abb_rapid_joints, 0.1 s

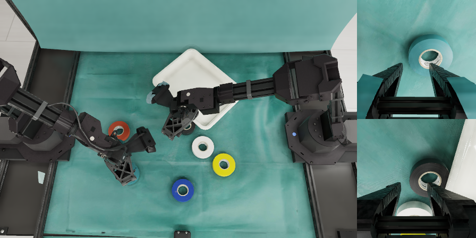R joints -3 30 -4 -1 63 36, 24 1 47, 1 2 -100, 78 -63 -1, 39. L joints -21 3 38 0 47 -50, -114 189 45, -1 -2 -100, -88 -48 2, 39. Camera -294 13 888, 38 0 -92, 1 -100 1
T_ROB_R: MoveAbsJ [-3.5,29.7,-4.3,-0.6,63.2,36.5], vmax, fine, tool0;
T_ROB_R: g_MoveTo 39.2;
T_ROB_L: MoveAbsJ [-21.0,2.8,38.2,-0.3,47.2,-50.2], vmax, fine, tool0;
T_ROB_L: g_MoveTo 39.0;

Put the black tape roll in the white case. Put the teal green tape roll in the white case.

T_ROB_R: MoveAbsJ [-3.6,32.8,-2.0,-0.2,60.1,36.2], vmax, fine, tool0;
T_ROB_R: g_MoveTo 38.7;
T_ROB_L: MoveAbsJ [-20.1,6.7,40.3,-0.3,42.5,-49.3], vmax, fine, tool0;
T_ROB_L: g_MoveTo 38.7;
